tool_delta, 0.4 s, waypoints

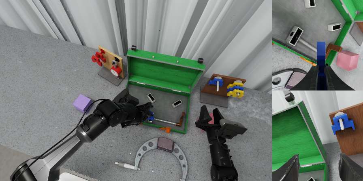R 284 633 236, 4 16 99, 93 36 -10, 51. L 41 646 222, 59 76 29, 69 -65 32, 10. Camera 807, 0 89 45, 100 0 0

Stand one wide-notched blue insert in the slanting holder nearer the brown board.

R513544557478502462501 L547462500530528564490
